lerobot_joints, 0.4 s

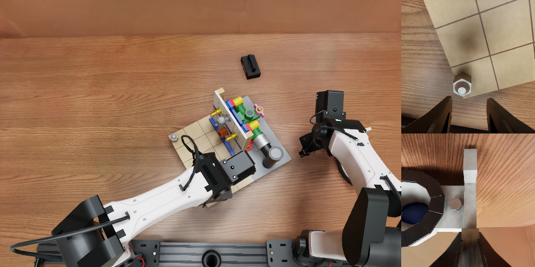R joints -6 89 53 -34 35 -115, 311 -374 104, 21 -60 -77, 96 26 6, 14. L joints -57 93 65 -60 -3 -69, 155 10 95, 5 1 -100, 17 -99 0, 34. Camera 25 33 888, 36 0 -93, 0 -100 0
{"right_j1.pos": -5.7, "right_j2.pos": 89.3, "right_j3.pos": 52.7, "right_j4.pos": -34.5, "right_j5.pos": 34.6, "right_j6.pos": -114.8, "right_grip.pos": 15, "left_j1.pos": -57.5, "left_j2.pos": 92.8, "left_j3.pos": 64.7, "left_j4.pos": -60.5, "left_j5.pos": -2.7, "left_j6.pos": -68.8, "left_grip.pos": 37}

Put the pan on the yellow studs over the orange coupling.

{"right_j1.pos": -5.6, "right_j2.pos": 86.8, "right_j3.pos": 54.5, "right_j4.pos": -35.5, "right_j5.pos": 36.0, "right_j6.pos": -114.9, "right_grip.pos": 0, "left_j1.pos": -57.5, "left_j2.pos": 92.8, "left_j3.pos": 64.7, "left_j4.pos": -60.5, "left_j5.pos": -2.7, "left_j6.pos": -68.8, "left_grip.pos": 37}
